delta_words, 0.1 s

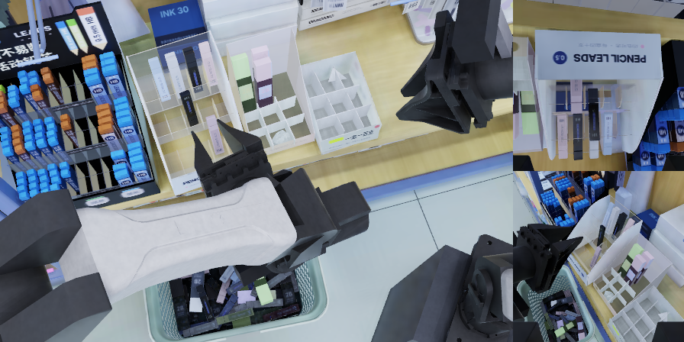R 166 551 296, -79 58 21, 26 1 97, 27. L -59 636 301, -43 52 74, -88 -5 -48, 32. Camera 775, 0 93 37, 100 0 0

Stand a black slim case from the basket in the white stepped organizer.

R right 0 tipaway 0 open 1 L up 3 tipright 1
